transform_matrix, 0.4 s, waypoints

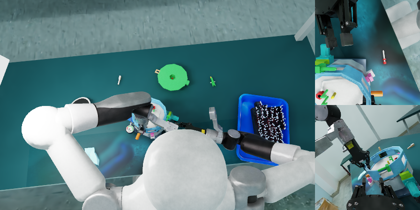R 301 -55 179, 32 95 1, 78 -26 -57, 34. L 315 100 157, -6 0 -100, -89 45 5, 11. Camera 8 51 1260, 36 -2 -93, -9 -100 -1
right matrix: 0.539 0.777 0.324 0.301 -0.191 -0.261 0.946 -0.055 0.820 -0.572 0.008 0.179; gripper: 0.034
left matrix: -0.445 -0.894 -0.061 0.315 -0.895 0.446 -0.002 0.100 0.029 0.053 -0.998 0.157; gripper: 0.011

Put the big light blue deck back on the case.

right matrix: 0.540 0.777 0.324 0.301 -0.191 -0.261 0.946 -0.055 0.820 -0.572 0.007 0.178
left matrix: -0.446 -0.895 -0.004 0.312 -0.895 0.446 0.000 0.100 0.001 0.003 -1.000 0.148; gripper: 0.000
